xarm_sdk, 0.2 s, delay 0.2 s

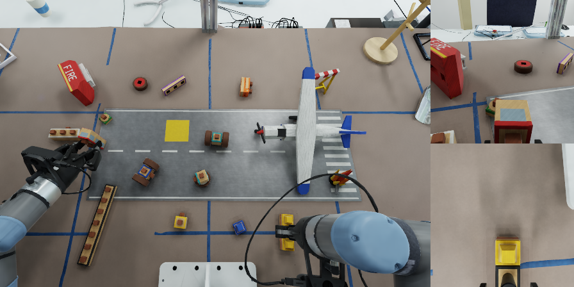R 202 -228 71, 0 0 -100, 9 100 0, 48. L 466 361 55, 84 -20 -50, -23 -97 1, 48. Camera 226 -18 691, 35 -1 -94, -1 -100 1
right.set_servo_cartesian([201.5, -228.2, 70.8, -179.8, 0.0, 174.6])
right.set_gripper_position(466)
left.set_servo_cartesian([465.7, 360.8, 54.7, 178.9, -60.1, -12.3])
left.set_gripper_position(470)

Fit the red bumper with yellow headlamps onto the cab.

right.set_servo_cartesian([201.6, -228.3, 70.8, -179.8, 0.0, 174.7])
right.set_gripper_position(472)
left.set_servo_cartesian([474.9, 360.0, 51.1, 178.9, -60.2, -12.3])
left.set_gripper_position(79)
